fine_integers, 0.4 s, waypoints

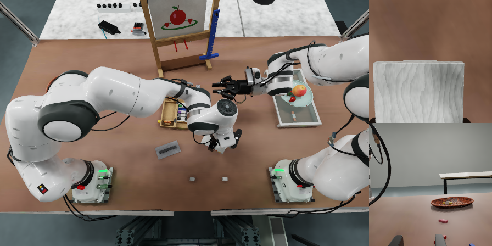R 397 -127 237, -1 100 -2, 100 1 -2, 32. L 148 -131 104, -10 -5 -99, -87 49 6, 73. Camera -58 18 928, 36 1 -93, 0 -100 -1
39668,-12692,23735,-12244,-12160,-11824,3159,14837,-13110,10409,15402,-26138,-155,7316

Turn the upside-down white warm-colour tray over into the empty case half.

38461,-13869,24902,-12000,-12190,-11980,3183,18268,-7274,13479,16693,-21781,14,3227
